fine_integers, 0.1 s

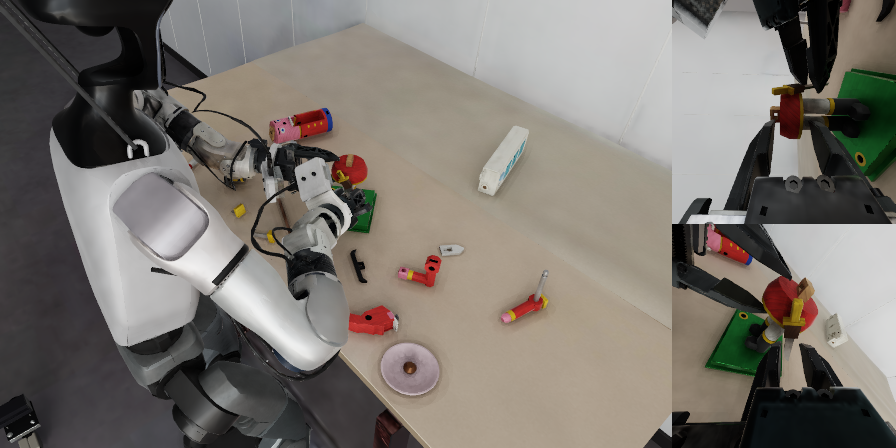R 325 -19 70, 80 50 -33, 59 -56 59, 21. L 320 40 94, 72 -69 0, -1 0 -100, 38. Camera -66 -547 624, 40 61 -69, 83 -56 0
32458,-1868,7003,20504,14473,17843,2130,32001,4031,9425,-7514,17496,-17529,3770

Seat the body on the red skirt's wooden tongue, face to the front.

31768,-2304,7368,20497,14452,17853,2224,31180,4680,9598,-7470,17439,-17603,3852
